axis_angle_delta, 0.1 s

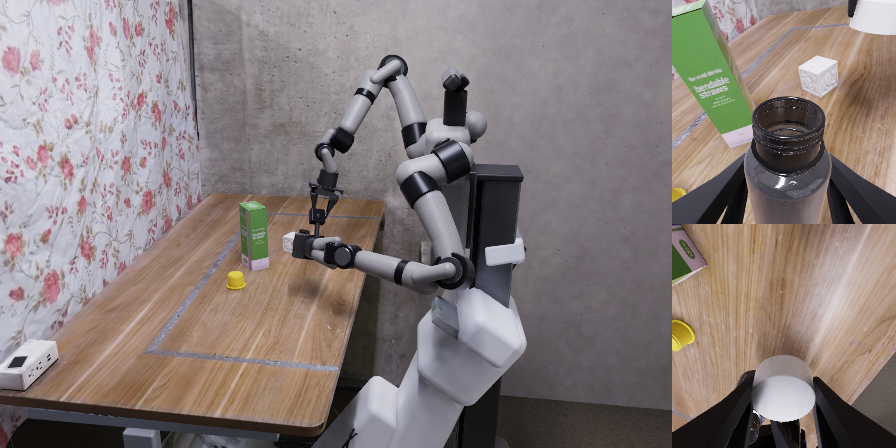R 367 -72 178, 20 20 -96, -95 -20 -24, 36. L 399 43 125, 49 -84 -24, -87 -44 -24, 46. Camera 48 1789 836, 13 -93 -34, -99 -14 0

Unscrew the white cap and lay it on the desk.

right position: -0.1 -1.4 -1.0; rotation: -0.25 0.26 -0.93 5.7; gripper: 3.0
left position: -0.1 2.1 -0.4; rotation: -0.52 0.42 0.74 3.6; gripper: 4.0
